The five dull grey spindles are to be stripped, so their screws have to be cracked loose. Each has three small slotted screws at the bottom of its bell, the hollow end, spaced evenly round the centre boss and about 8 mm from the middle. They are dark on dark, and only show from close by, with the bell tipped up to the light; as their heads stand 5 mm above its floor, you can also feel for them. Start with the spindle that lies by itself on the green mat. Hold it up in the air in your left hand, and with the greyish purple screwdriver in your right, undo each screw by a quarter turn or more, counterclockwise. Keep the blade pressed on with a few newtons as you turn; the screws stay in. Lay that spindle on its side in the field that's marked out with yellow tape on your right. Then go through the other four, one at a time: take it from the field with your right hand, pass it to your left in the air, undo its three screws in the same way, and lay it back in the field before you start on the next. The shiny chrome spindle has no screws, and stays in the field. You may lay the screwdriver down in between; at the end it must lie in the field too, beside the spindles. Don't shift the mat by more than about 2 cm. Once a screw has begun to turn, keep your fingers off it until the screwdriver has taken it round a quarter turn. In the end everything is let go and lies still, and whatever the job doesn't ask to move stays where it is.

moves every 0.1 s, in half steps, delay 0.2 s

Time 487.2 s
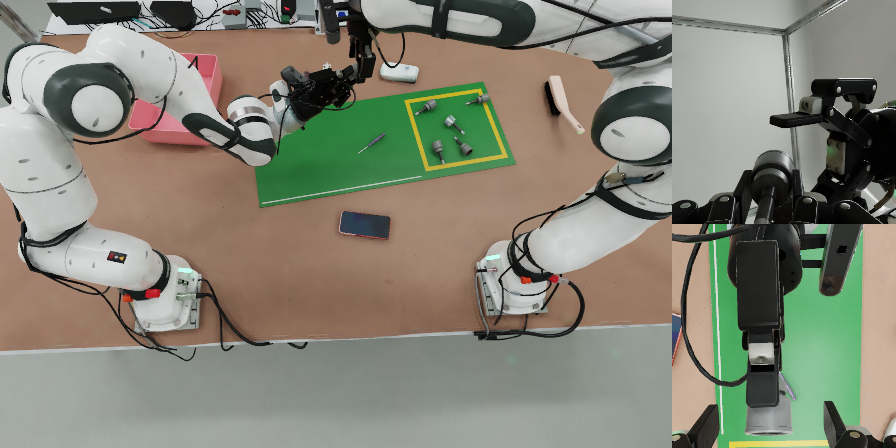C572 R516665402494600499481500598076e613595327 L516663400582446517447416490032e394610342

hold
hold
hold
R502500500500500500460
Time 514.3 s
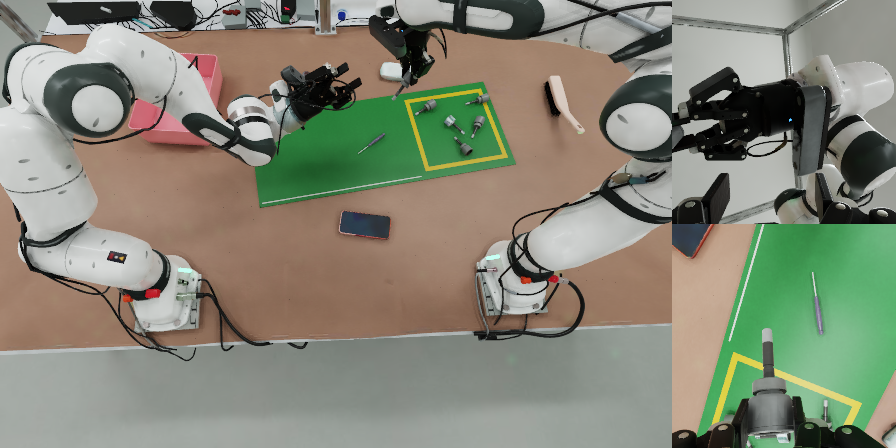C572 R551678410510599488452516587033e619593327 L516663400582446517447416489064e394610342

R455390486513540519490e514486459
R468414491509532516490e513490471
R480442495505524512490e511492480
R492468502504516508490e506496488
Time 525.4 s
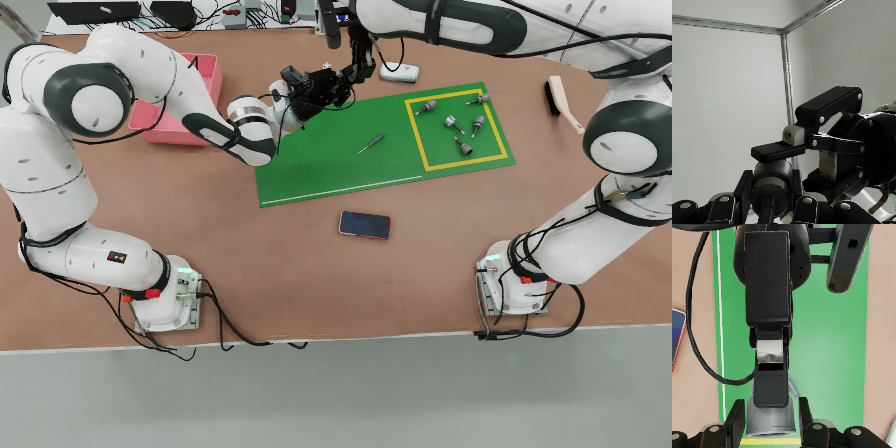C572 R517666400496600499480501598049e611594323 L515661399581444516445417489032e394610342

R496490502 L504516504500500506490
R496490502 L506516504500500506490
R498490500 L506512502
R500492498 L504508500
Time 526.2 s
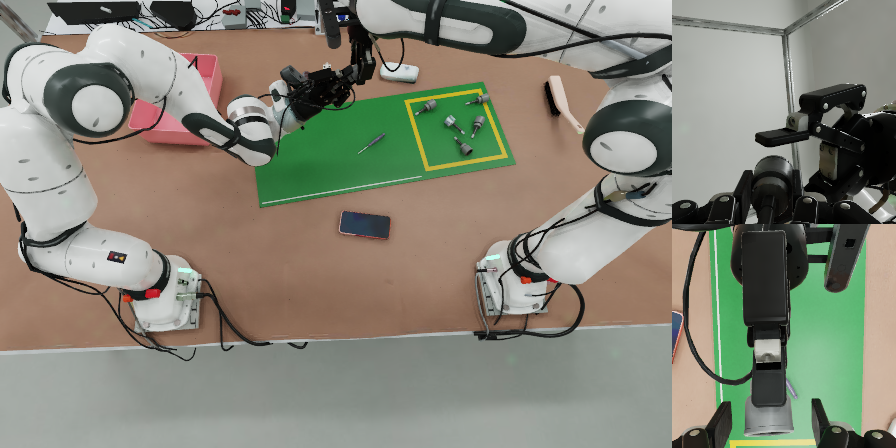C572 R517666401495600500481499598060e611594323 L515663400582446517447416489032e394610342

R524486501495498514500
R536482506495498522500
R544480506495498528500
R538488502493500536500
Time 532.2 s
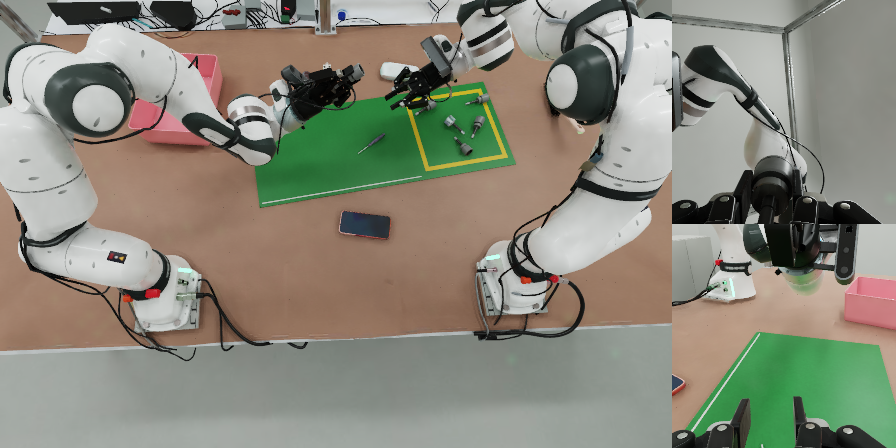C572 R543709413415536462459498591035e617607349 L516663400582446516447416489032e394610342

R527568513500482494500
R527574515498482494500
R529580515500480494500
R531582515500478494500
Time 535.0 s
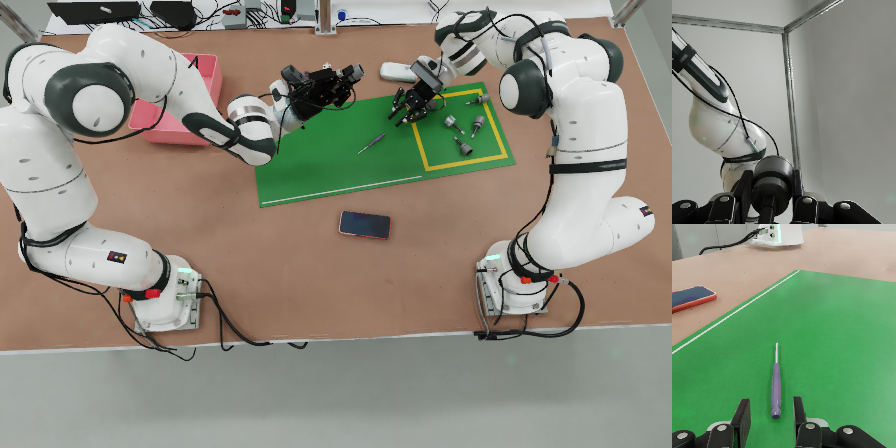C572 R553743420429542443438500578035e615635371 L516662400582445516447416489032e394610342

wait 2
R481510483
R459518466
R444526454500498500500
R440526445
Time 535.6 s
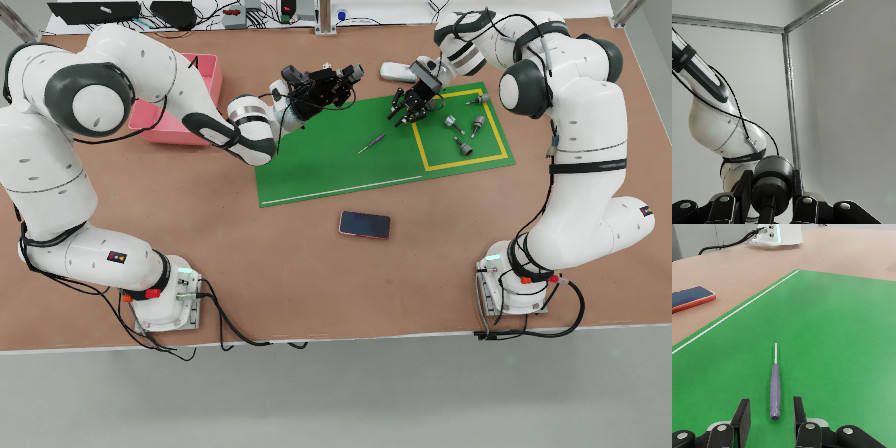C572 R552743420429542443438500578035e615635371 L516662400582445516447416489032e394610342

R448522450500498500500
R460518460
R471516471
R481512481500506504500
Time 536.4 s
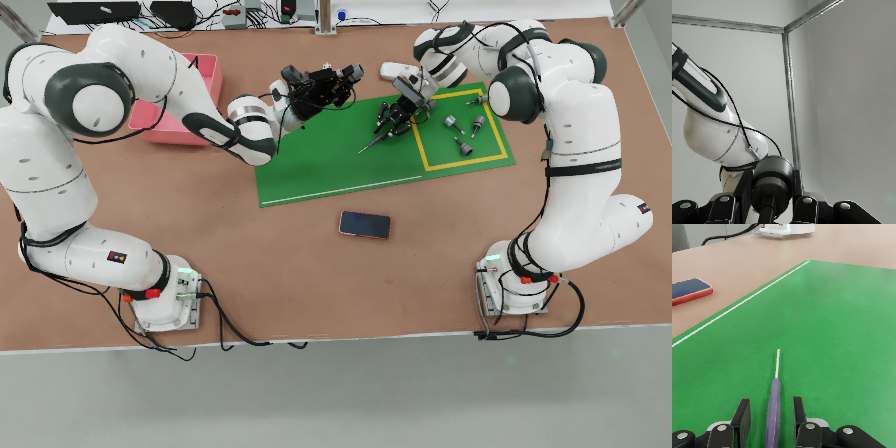C572 R541751411433544440434502575035e609637369 L516662400582445516447416489032e394610342

R496512492500504504500
R496512492500504504500
R496506494500504506500
R498506494500504506500
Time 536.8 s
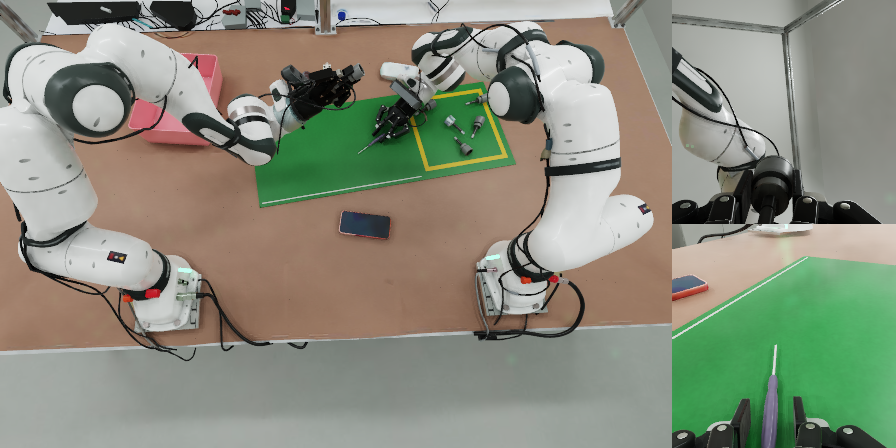C572 R540753410432544441435502576035e610638370 L516662400582445516447416489032e394610342

R498506494500504506500
R498506494502504506500
R498506494502504504500
R498506494
R498506494
R498504494
R498504494
R498504494
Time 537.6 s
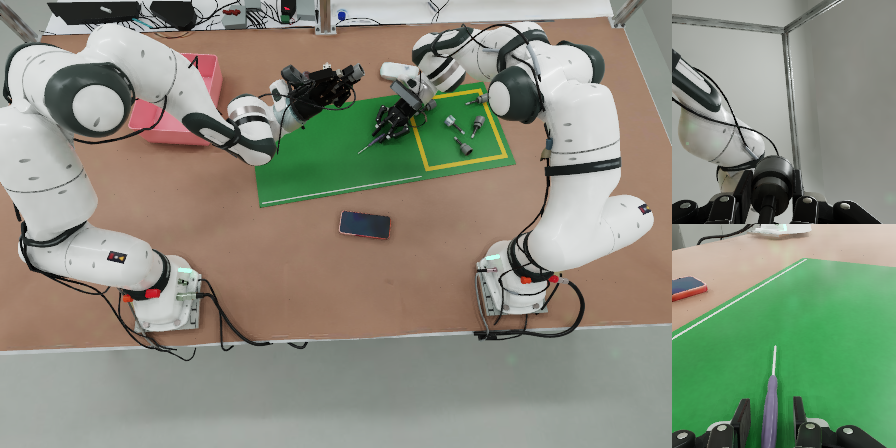C572 R540753410431543441435501576035e610638370 L516662400582445516447416489032e394610342

R498504494
R498504494
R498504494500500500466
R498504494500500500466
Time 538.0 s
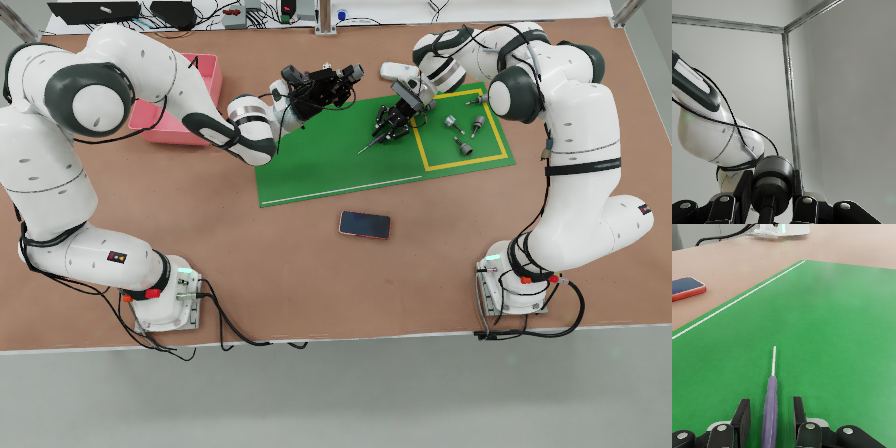C572 R540753410431542441436501577035e610638370 L516662400582445516447416489032e394610342

R498504494500500500467
R502506494500500500484
R502506494500500500490
R502506494500500500491
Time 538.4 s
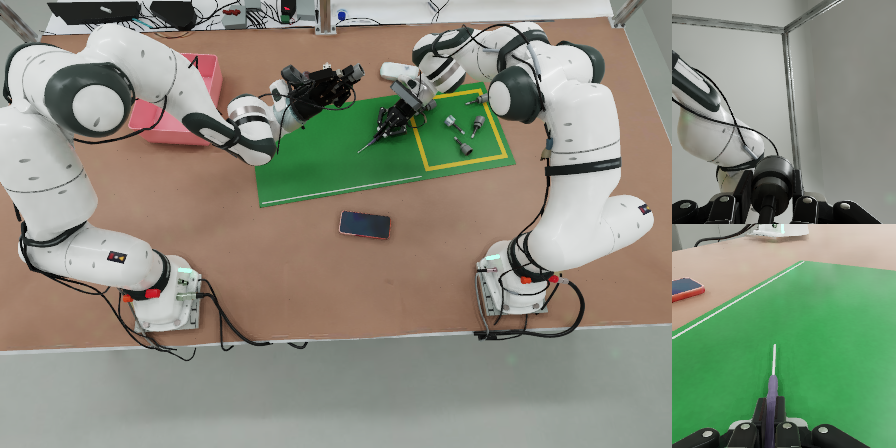C572 R539753410430542442436501577010e610638370 L516662400582445516447416489032e394610342

R502506494500500500491
R502506494
R502506494
R502506494
R502506494
R502506494
R502506494
R502506494
R502506494
R502506494
R502506494
R502506494
R502506494
R506476496 L500500500514490503490
R510446500 L500500500530480507490
R514416503 L500500500540472508490
R514412503 L500500500534476507490
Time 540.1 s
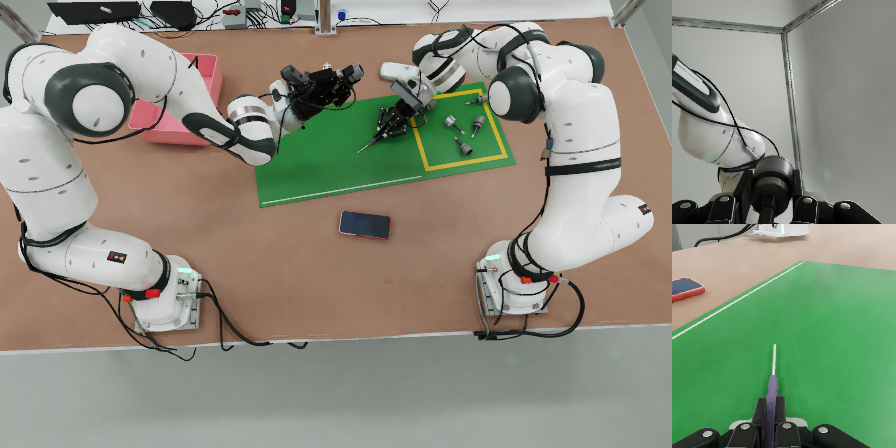C572 R539753410430542442436501577010e610638370 L516662400582445516448416485032e394610342

R516392501498502496491 L500500500536474507490
R520382497496504490491 L498498502540472508490
R522374493495506486491 L498496504546468510490
R520396489495504488491 L498496504534474507490
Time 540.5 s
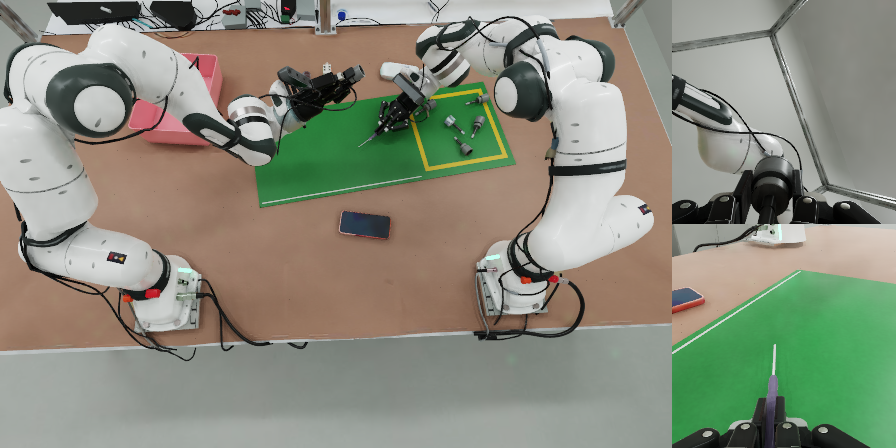C572 R539745412430542443437499578010e611633368 L516663399582446516454420462032e395611342

R523396485493506482491 L498494504534474507490
R523396481491508476491 L500492504538472508490
R525390481489512470491 L498492504544468510490
R521406481491508474491 L498490504534474507490
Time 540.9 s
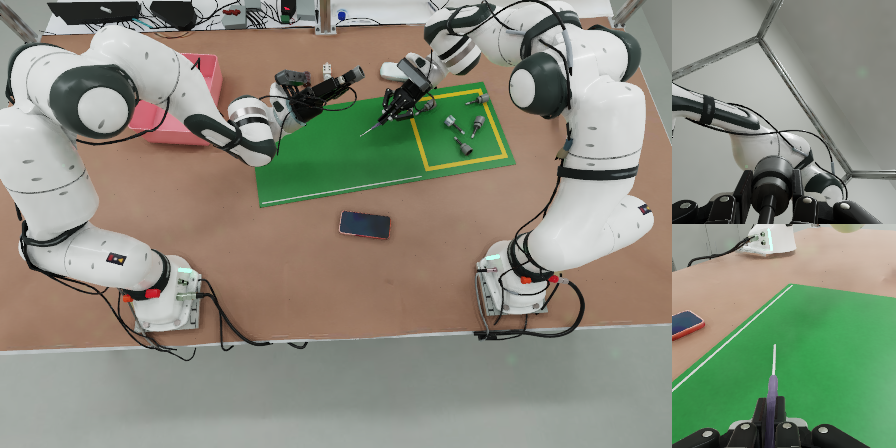C572 R541731413429545446441505581010e613622362 L516664399582445516465430438032e396611342

R519400481493510474491 L498488504536472507490
R521398483493512472491 L498486504540470508490
R523392485491514468491 L498486504546468510490
R521410485493512474491 L498488504536474507490
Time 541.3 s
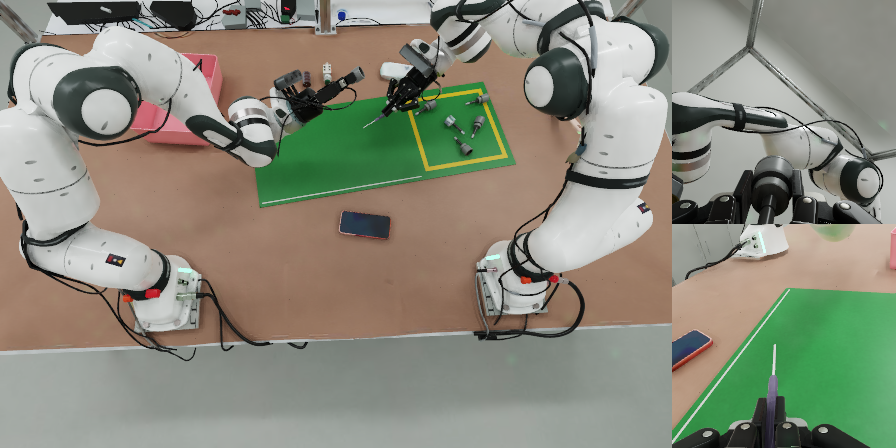C572 R542720413431550447446514583010e614614356 L516664399582445516476441423032e396611342

R521404485495512474491 L498486504536474509490
R521402485493514472491 L498484504540470510490
R523396487491516468491 L498484504544468510490
R519410487495512474491 L498484502534474507490
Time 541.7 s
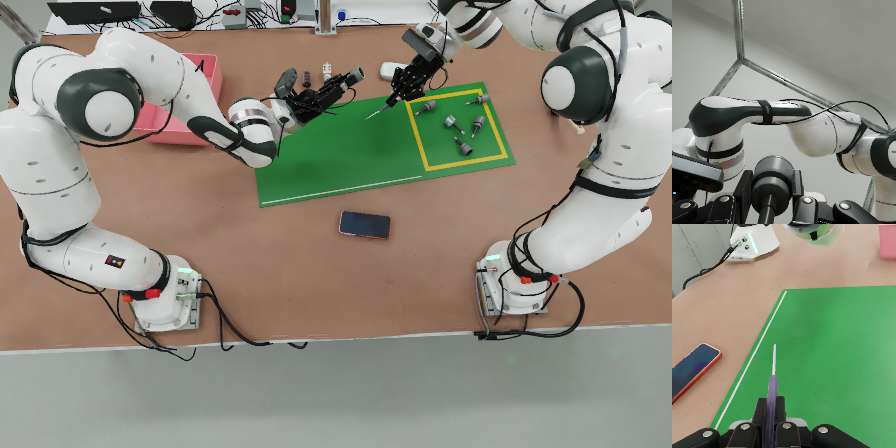C572 R544708412434556450454523586010e616606349 L516665400582445516490459410032e397611341

R519406485495512474491 L498486502520484505490
R523402483493514472491 L498486502510490504490
R525394485491516470491 L496486504504494502490
R521408485493512476491 L496484504
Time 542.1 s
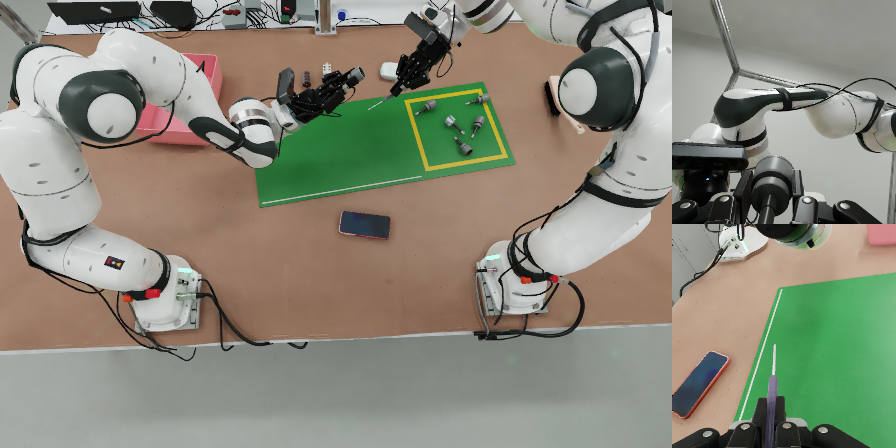C572 R545697413438562453463530588010e618601342 L516664399582445516501474403032e398610341

R521402485493512476491 L496486504e513484475
R523398487491512474491 L498488500e513484475
R524390489489514470491 L498492496
R520404491491510474491 L498494494
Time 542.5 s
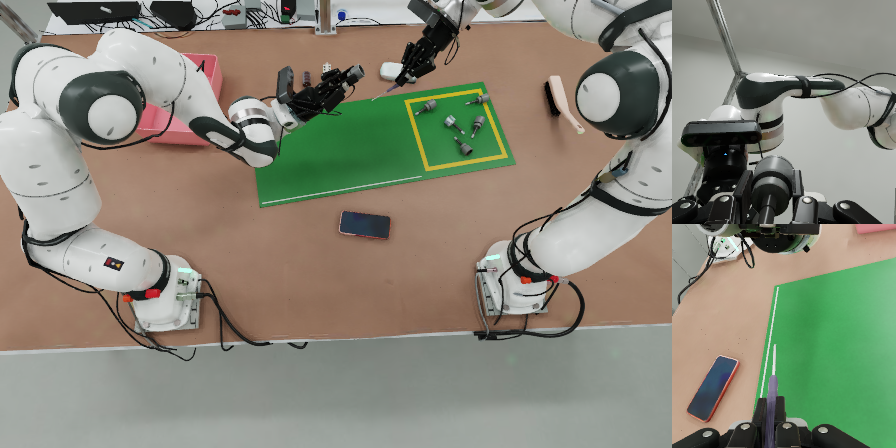C572 R547685412442568455474536589010e620597336 L516663401582445517504476403032e399610340

R520400493493512474491 L496498500
R520398495493514472491 L496502504
R522390495491516468491 L498506506
R520404495493512474491 L500504504
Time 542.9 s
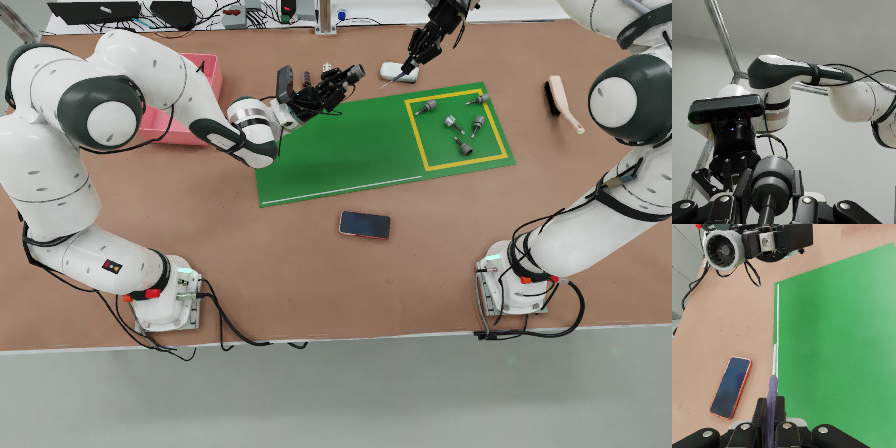C572 R549674411446572456484543589010e622594332 L516662399582446517504476403032e400608337

R514400493493512472491 L502504502e510502496
R510400492491514468491 Le512502495
R506406492491516468491
R490416492495510474491 L504500498
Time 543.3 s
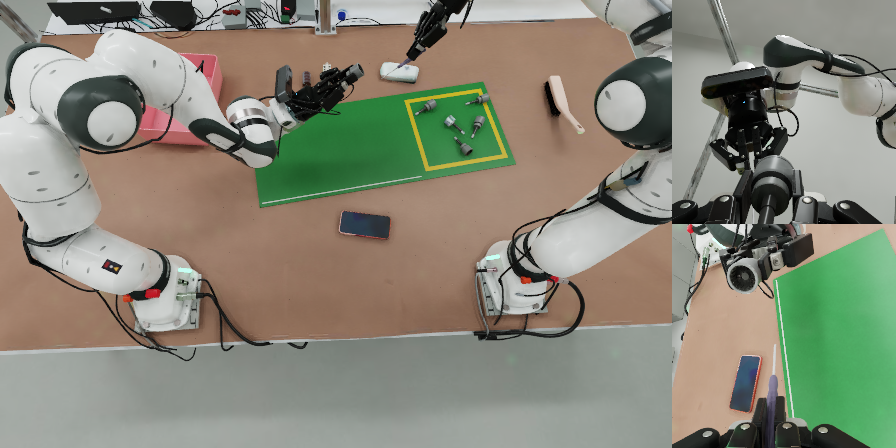C572 R550661411452576456495547588010e623593330 L515662400582446517504475403032e400608337

R478432491499506482491
R468452491499502486491
R466468491499502488491
R470478493498500490491
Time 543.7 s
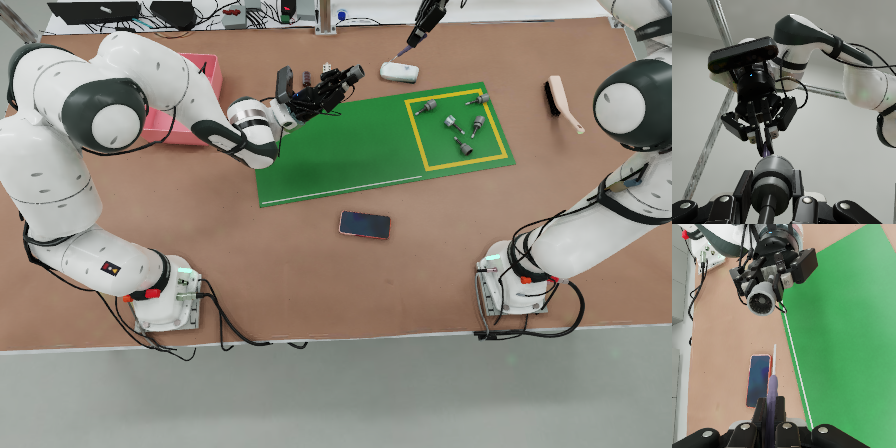C572 R546651409456579457503549587010e622593330 L516663400582446517503475403032e401608336

R482482497498500492491
R486482499498502492491
R488480499498502492491 Le512498493
R486478499500502494491 Le512498491
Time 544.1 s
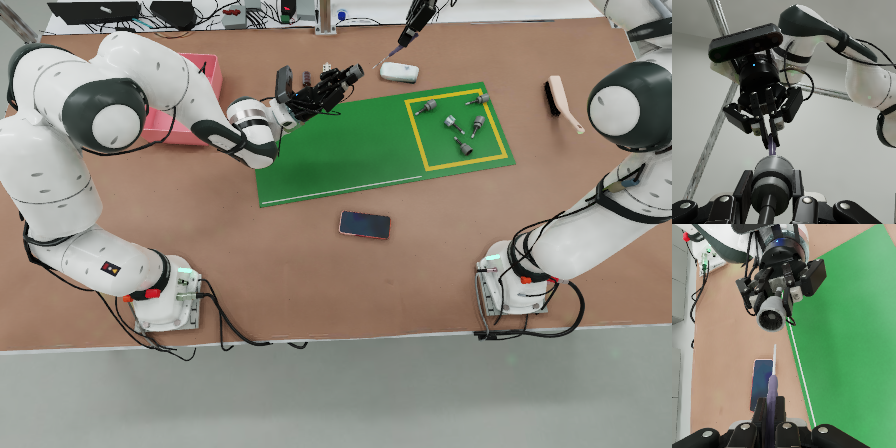C572 R541650408457579456504550587010e620594331 L515663400582446517504475403032e402608336

R482476497500502494491
R482476497500502494491
R480476499500502494491
R484478501500504494491 L500498502
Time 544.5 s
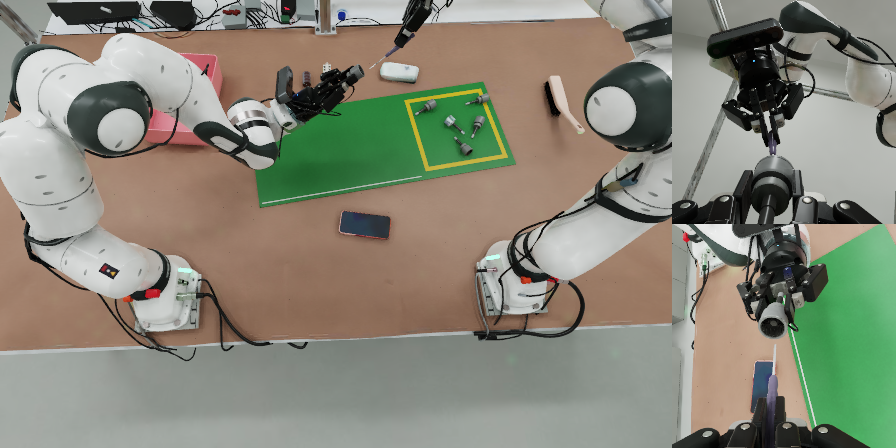C572 R539650407458579456504550587010e619594331 L516663400582446517503475403032e403608335

R490480502500504494491 L500498502
R496480504500504494491 L500500502
R498480504
R500480506
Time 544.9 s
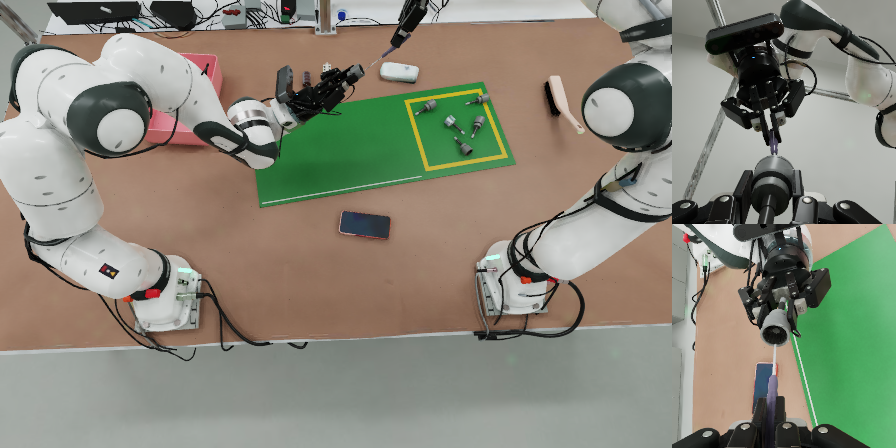C572 R537649406458580456504550587010e618595331 L516662400582445517503475403032e403608335

R500480504
R500484504
R502490500
R506498500
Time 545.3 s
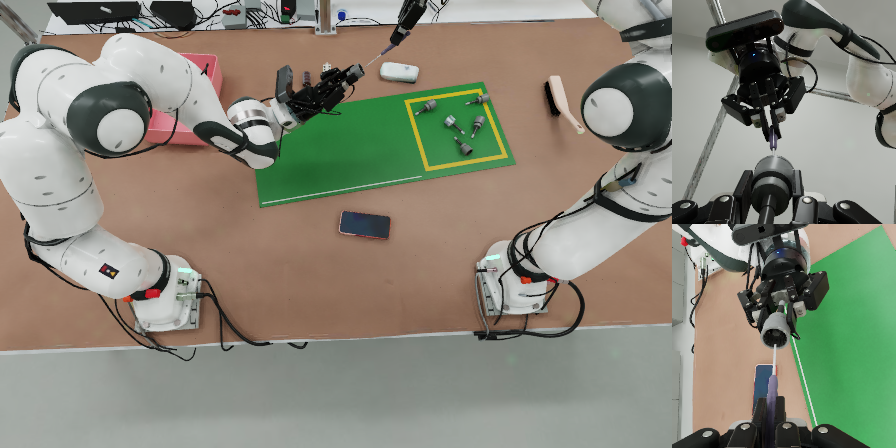C572 R536648407458580457506549587010e618595331 L515662400582445517503475403032e403608335

R508502500
R506504500
R504502500
hold
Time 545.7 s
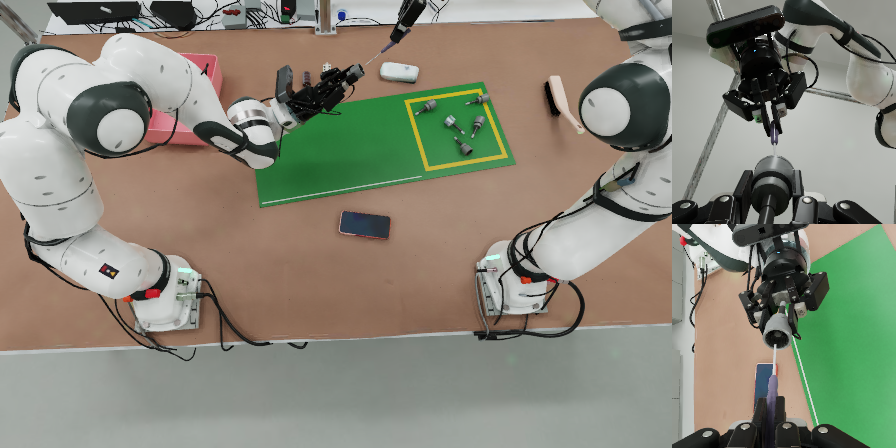C572 R537647407459581457507550587010e618595332 L515662400582445517503475403032e403608335

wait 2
R494498498496502500491
R488498498492504498491
R484502497490508498491
R480504499488508498491
R480506497486510497491
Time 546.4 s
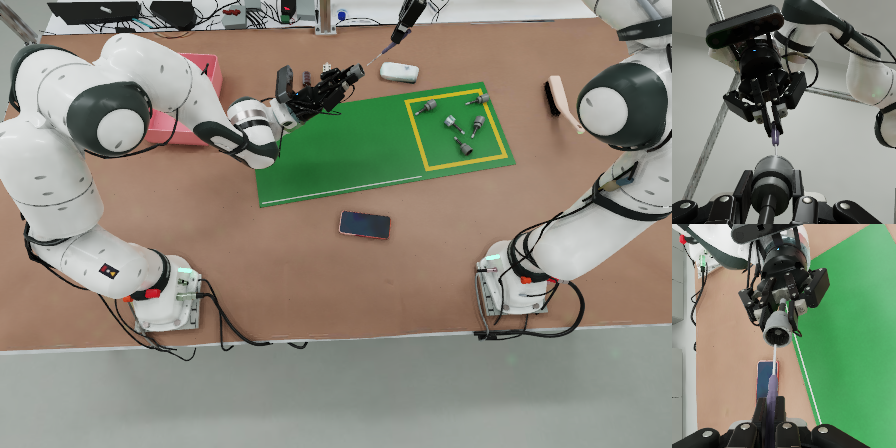C572 R537647407460581456508551586010e617595332 L516662400582446517503475403032e403608335

R480504495484510499491
R480500493488508501491
R480496491492506506491
R483492487494504506491
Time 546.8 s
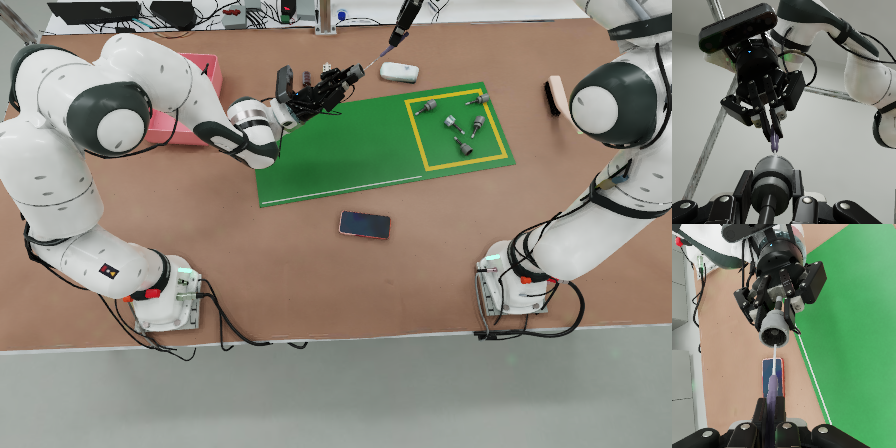C572 R536649406462580454514554583010e616597334 L516662400582446517504475403032e403608335

R483488485494504508491
R483490485494504508491
R485490487496504508491
R487492487496504508491
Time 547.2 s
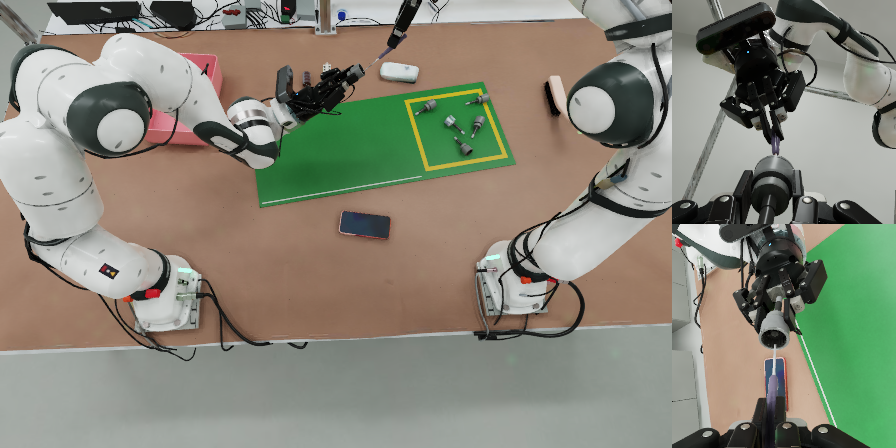C572 R535649406463580453515555582010e615597335 L516662400582446517504475403032e403608335

R486494489496504508491
R486494489496504508491
R486496489496504508491
R486496489496504508491
R488496490496504508491
R488496492496504508491
R488496492496504508491
R490496492496504508491
R494498494498504506491
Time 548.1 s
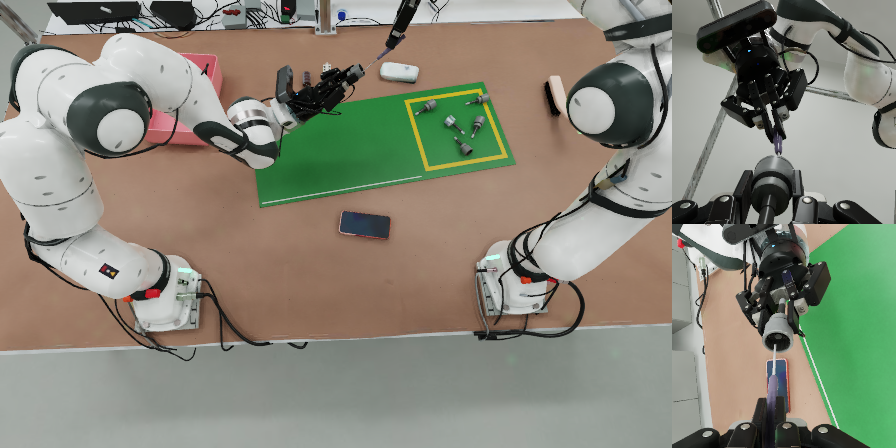C572 R534649405462579452514556581010e615597334 L516662400582446517504475403032e403608335

R498498496
R502496496
R504494496
R504494498
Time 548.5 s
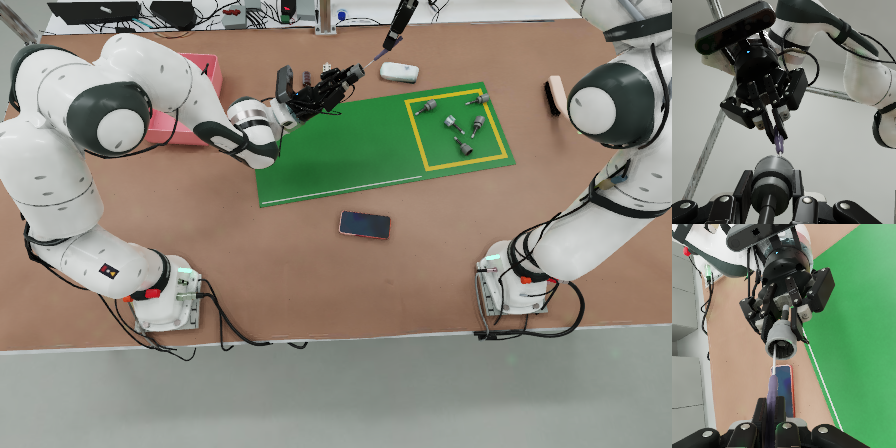C572 R532650405460578452514558581010e616597334 L516662400582446517504475403032e403608335

R502496500
hold
hold
R498504502
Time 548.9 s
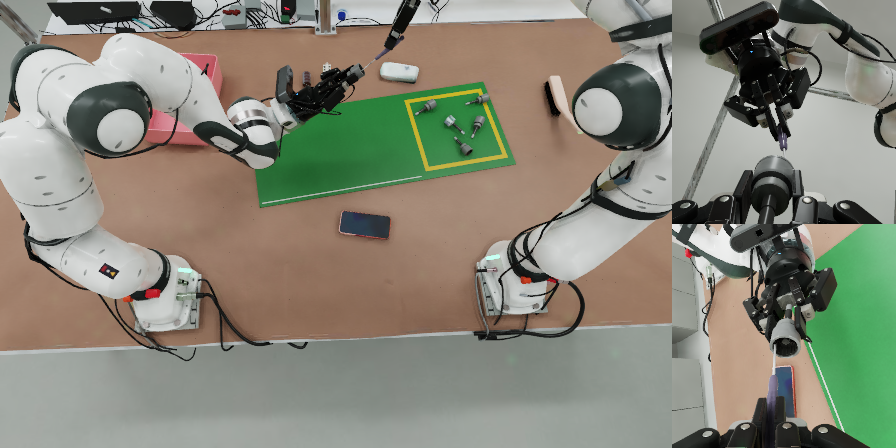C572 R533648404459578452515557581010e616596333 L516662400582446517504475403032e403608335

hold
hold
hold
hold
hold
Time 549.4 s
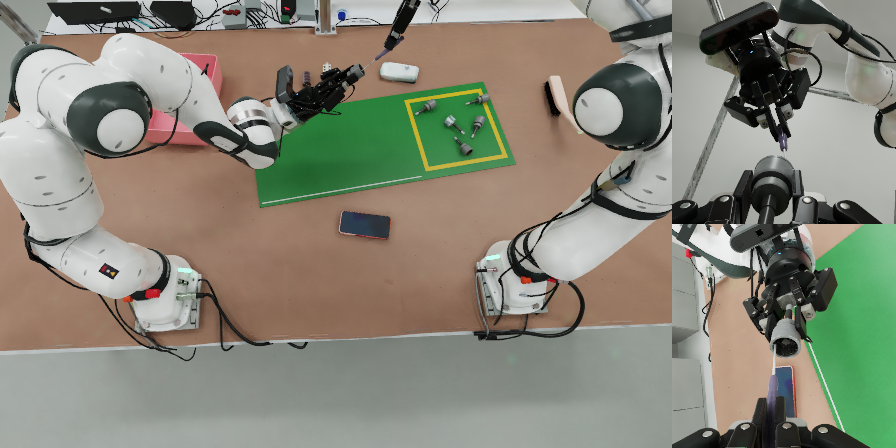C572 R533649404459577452515558581010e616596333 L516662400582446517504475403032e403608335

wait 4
R500502504
R498504504
R498504504
R498504504
R498502502
R498502502
hold
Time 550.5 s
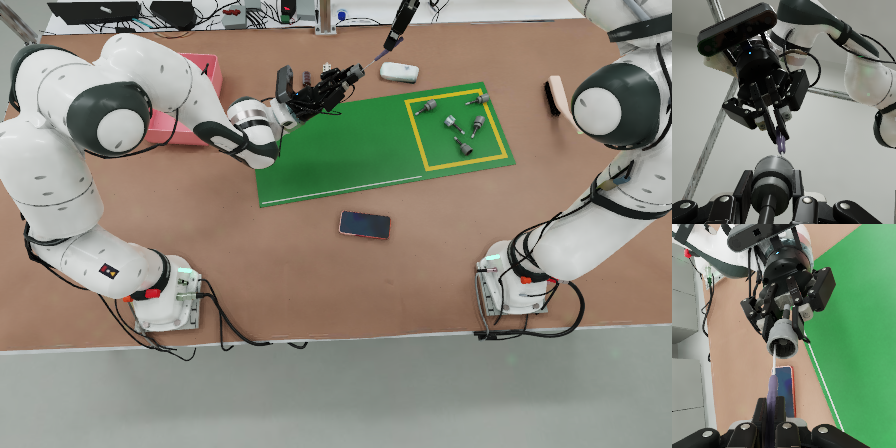C572 R533650404459577452515558580010e616596333 L516662400582446517504475403032e403608335

R498502500
hold
R496502500
R498502500
R500500500
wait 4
R498500500
R498502498
R496502498
R496504498
R494504498
R494504498
R494506498
R492506498
R492506498
R492506498
R494506498
R494504498
R494504496
R494504496
R494504496
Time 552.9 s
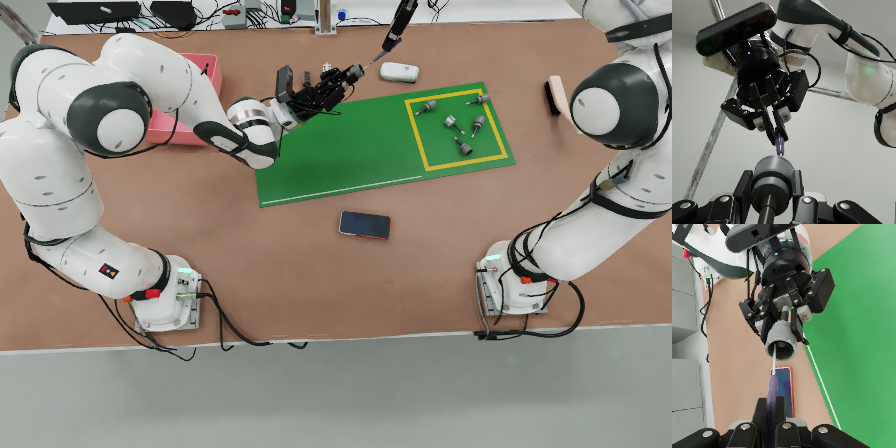C572 R532650405459578452514557581010e616596334 L515663400582446517504475403032e403608335

R494502496
R494502496506494500491 L502498498490508498490
R494502496512490502491 L502500498480516495490
R494502496516488503491 L504500498472522493490
R494500494520486501491 L504500498468524493490
R496498492522486501491 L506498496468526491490
R498496490522486501491 L508496494468528491490
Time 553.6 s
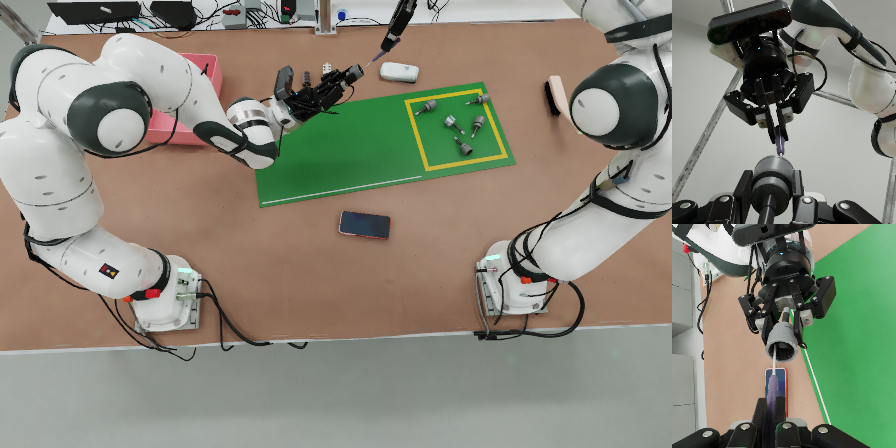C572 R531651405459579454510554584010e616596333 L515663400582446518497465407032e403608335

R501496488522486503491 L510496492468528491490
R503498486522486503491 L512496491468530491490
R505500486522486503491 L512498489468530491490
R507500484522488503491 L514498489468530491490
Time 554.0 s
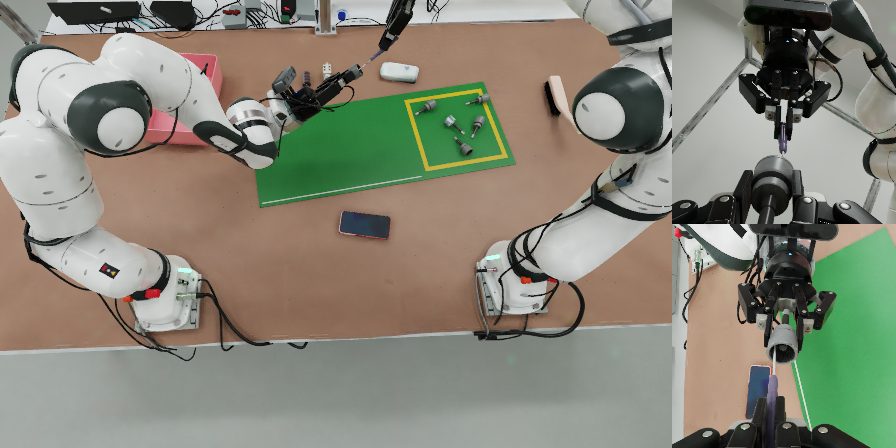C572 R530650406461583459502545589010e616596331 L515664401582446518485448416032e403608336

R507502486522488503491 L514498489468530491490
R509502486522488503491 L516498489470532491490
R509502486522488503491 L516498489470532491490
R509502486522488503491 L516498491470532491490
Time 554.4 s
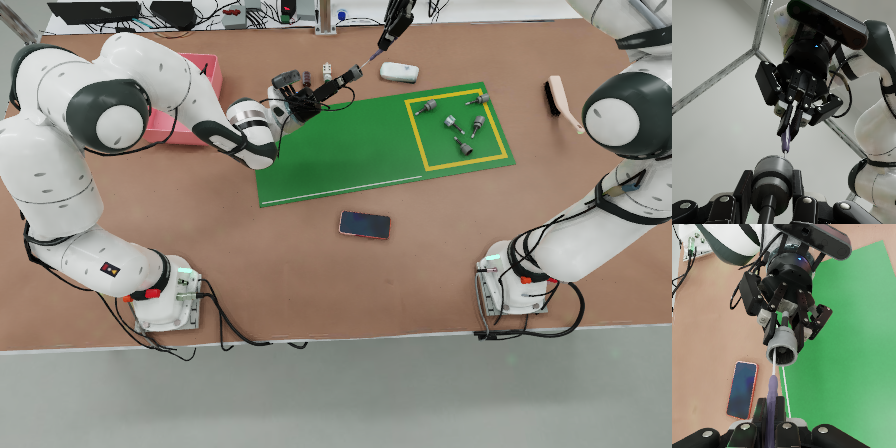C572 R530650405462586464494536593010e617594328 L514664400582446518472435430032e402609337

R508500488524488503491 L516496491470532489490
R510500488524486503491 L516496491470530489490
R510500488522486503491 L516496491470530489490
R511500486522488503491 L516494489470532489490
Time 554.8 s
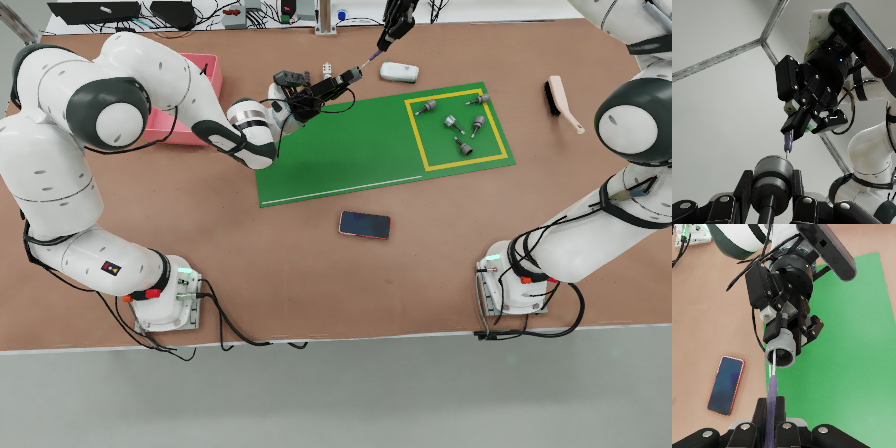C572 R529650405463588471487526596010e619592325 L515664400582446517461425447032e401609338

R511500486522488505491 L516494489470532489490
R509500486522488505491 L514494489468532489490
R509500486522488503491 L514494489468532489490
R509500486522486503491 L515494487470530489490
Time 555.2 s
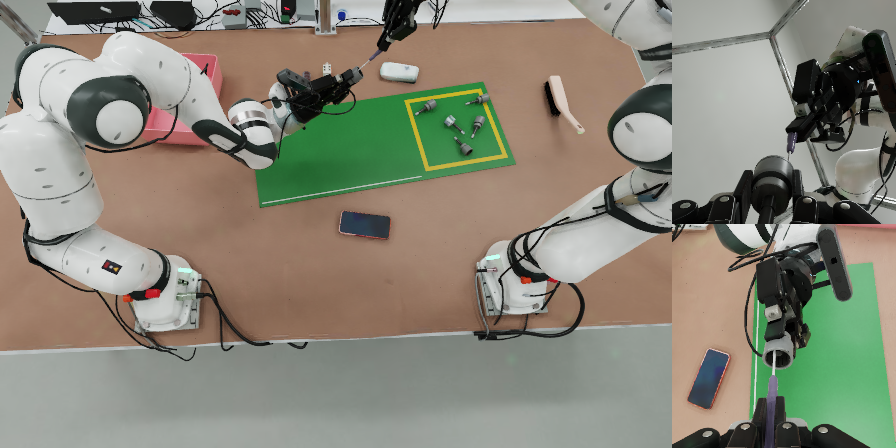C572 R529650405462590477479516596010e621590321 L515665400582445516452419467032e401610339

R509500486524486503491 L514494489470530489490
R509500486524486503491 L514494489470530489490
R511502486516492503491 L514494489480524491490
R511502486510496500491 L514492489490516492490
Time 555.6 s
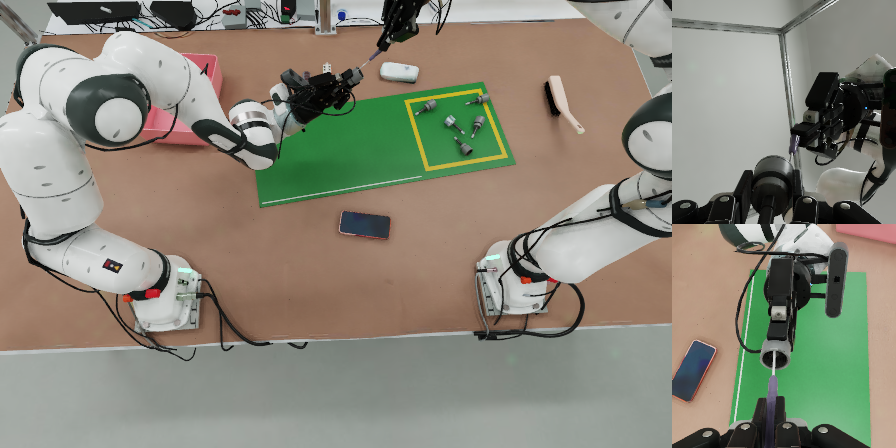C572 R529649405462591483471506596010e623589318 L515665399581444516445417489032e400611340

R510502488 L514492491498510494490
R508502490 L512492493502508494490
R508502492 L510492494502508496490
R506502492 L510492494504506496490
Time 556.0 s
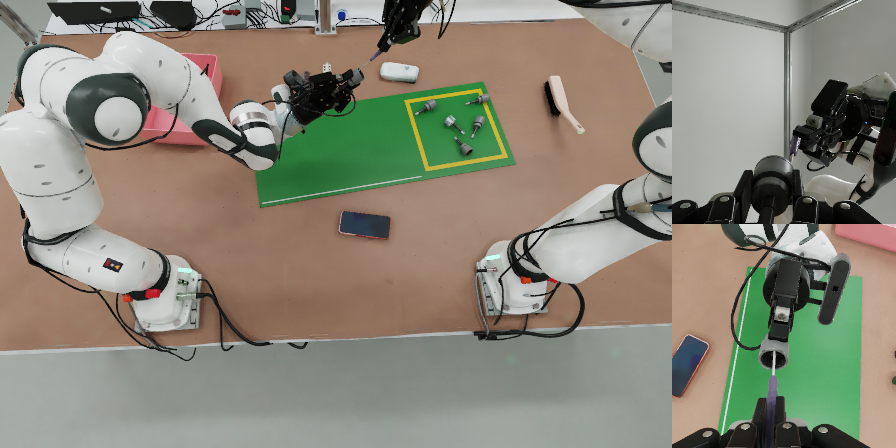C572 R530649404461591486469501595010e625588316 L516665399581444516443418498032e400611340

R506502490 L510492492504506496490
R508502490 L510492492504506496490
R508502490 L510492492504506496490
R508500490 L510492492504506496490
R510500490 L510492492504506496490
R518494493 L510492492504506496490
R524490495 L510492492504506496490
R532486497 L510492492504506496490
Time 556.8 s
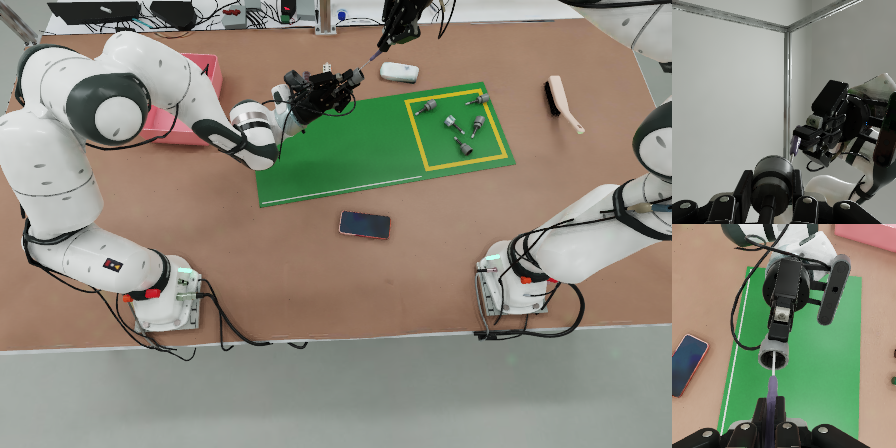C572 R530649404461591486469501595010e625588315 L516665399581444516443418499032e400611341

R536484498 L510496492504504496490
R540482498 L508498492502504496490
R542482500 L506502492
R542484502 L500504496
